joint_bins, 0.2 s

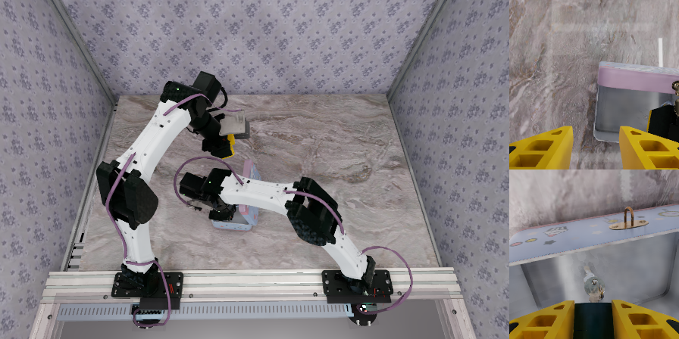R joints 66 127 105 -66 15 -13, 219 78 70, 25 -7 -97, 95 -19 26, 24. L joints -25 111 115 -80 27 61, 336 61 234, -1 -49 -87, -100 0 1, 32. Camera -160 -1 958, 50 -1 -86, -1 -100 0

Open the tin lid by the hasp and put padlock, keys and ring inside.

125 130 125 133 128 125 36 128 128 128 128 128 128 88
